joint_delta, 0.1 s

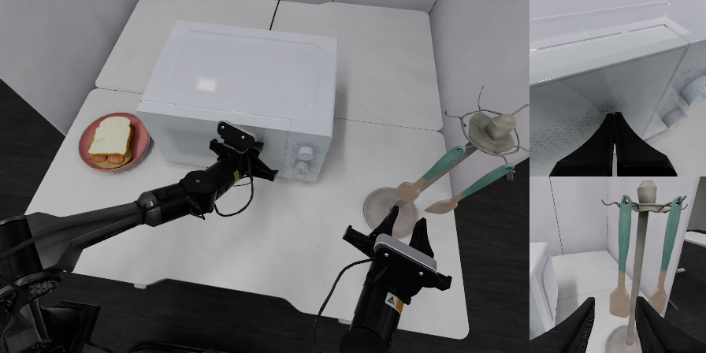R joints 35 46 -21 81 -57 -68, 277 -340 314, 93 -34 -12, -34 -94 1, 40. L joints -49 119 -84 78 21 -91, 447 -56 197, 80 -32 -51, -36 -93 2, 0. Camera 98 -129 783, 42 7 -90, 16 -99 0

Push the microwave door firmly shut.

R500500500500500500501 L500500500501500497500
